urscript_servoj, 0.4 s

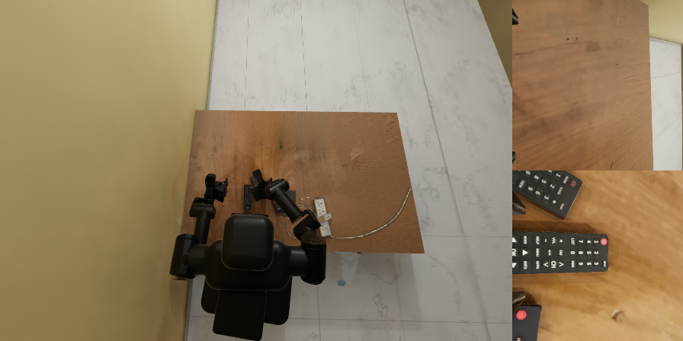R joints -18 -11 44 -74 -41 60 -20, 410 -42 44, 30 16 -94, 46 -89 -1, 69. L joints 16 9 -3 -100 5 31 -4, 459 226 125, 81 -10 -58, -13 -99 0, 105. Camera 66 -30 1509, 30 1 -95, 2 -100 -1
servoj([-0.3202, -0.1917, 0.7609, -1.2993, -0.7181, 1.0389, -0.3494]) # right
rq_move(87) # right
servoj([0.2724, 0.1519, -0.0506, -1.7416, 0.0881, 0.5348, -0.0657]) # left
rq_move(0) # left

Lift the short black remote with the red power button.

servoj([-0.3596, -0.1687, 0.8172, -1.1894, -0.7249, 0.9623, -0.3213]) # right
rq_move(89) # right
